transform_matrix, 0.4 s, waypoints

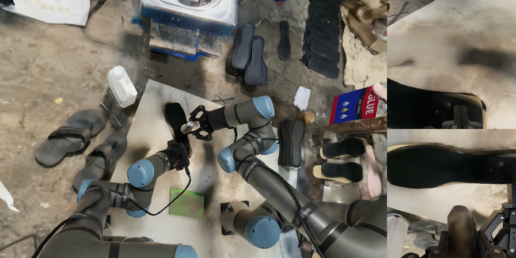R 398 -48 140, -14 62 -78, -98 -22 0, 36. L 310 -55 51, 22 -67 -71, -95 -31 0, 0. Camera 291 198 955, 12 -31 -94, -3 -95 31
right matrix: 0.171 -0.976 -0.136 0.398 -0.756 -0.219 0.617 -0.048 -0.632 -0.002 -0.775 0.140; gripper: 0.036
left matrix: 0.217 -0.951 0.222 0.310 -0.672 -0.310 -0.673 -0.055 0.708 -0.003 -0.706 0.051; gripper: 0.000

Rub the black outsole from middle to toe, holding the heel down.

right matrix: 0.169 -0.976 -0.138 0.397 -0.755 -0.218 0.618 -0.048 -0.633 0.000 -0.774 0.135; gripper: 0.000
left matrix: 0.220 -0.950 0.220 0.309 -0.672 -0.311 -0.672 -0.054 0.707 0.001 -0.707 0.051
